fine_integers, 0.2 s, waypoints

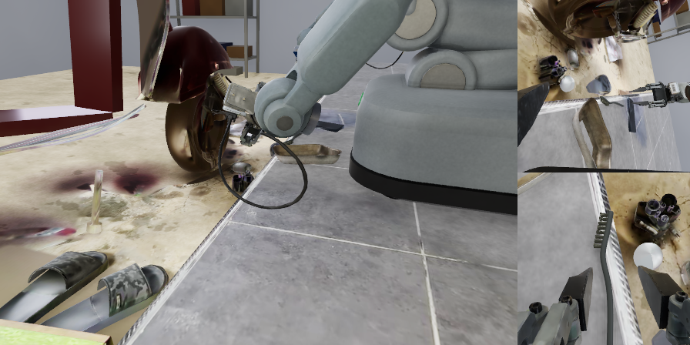R 280 -203 253, 8 50 -86, 99 -17 -1, 40. L 287 257 363, 48 -83 -29, -18 -41 89, 101. Camera 1 1078 578, 28 -88 -39, -95 -31 1
27978,-20341,25320,-20910,-17603,-5615,4011,28660,25694,36256,19016,1434,6206,10051

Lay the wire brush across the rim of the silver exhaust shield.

28259,-21023,25259,-20790,-17884,-5610,4092,28669,25693,36264,19021,1444,6201,10140
